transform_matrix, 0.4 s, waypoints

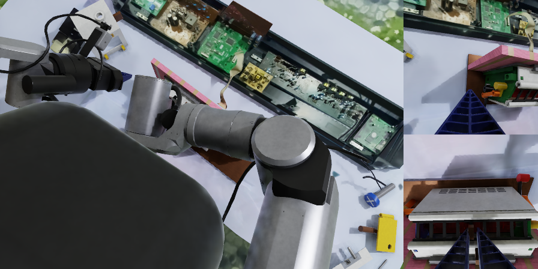R 283 82 136, 18 -2 -98, 8 100 -1, 14. L 306 261 129, 57 -29 -77, -2 -94 34, 0. Camera 145 -71 989, 15 10 -98, 54 -84 0
right matrix: -0.980 0.083 0.181 0.283 0.080 0.996 -0.024 0.082 -0.183 -0.009 -0.983 0.136; gripper: 0.014
left matrix: 0.824 -0.017 0.566 0.306 0.182 -0.939 -0.293 0.261 0.536 0.344 -0.771 0.129; gripper: 0.000

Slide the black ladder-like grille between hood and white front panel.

right matrix: -0.980 0.084 0.182 0.283 0.081 0.996 -0.023 0.082 -0.183 -0.007 -0.983 0.136; gripper: 0.013
left matrix: 0.828 -0.014 0.561 0.307 0.181 -0.940 -0.290 0.261 0.531 0.342 -0.775 0.129
